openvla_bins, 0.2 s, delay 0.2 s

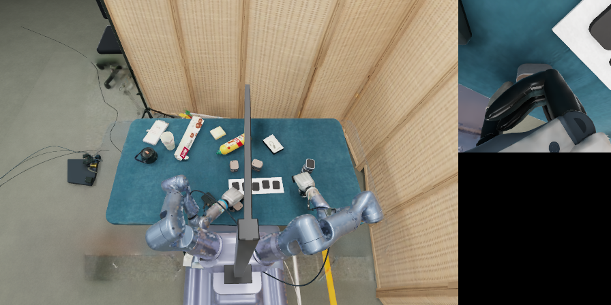R 371 192 1296, -25 58 77, -32 -80 50, 69, tips -26 87 120, -39 145 132, -35 80 77, -48 80 63, -63 77 56. L 43 284 1291, 30 72 62, 70 -61 37, 55, tips 15 91 117, 33 137 133, 34 76 83, 44 79 65, 61 78 58. Camera 1266, -1 -53 -85

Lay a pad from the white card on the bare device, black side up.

104 125 129 125 124 138 164 128 128 128 128 128 128 128 128 128 128 128 128 128 128 128 128 125 124 127 127 129 162 128 127 129 128 128 128 128 128 128 128 128 128 128 128 128
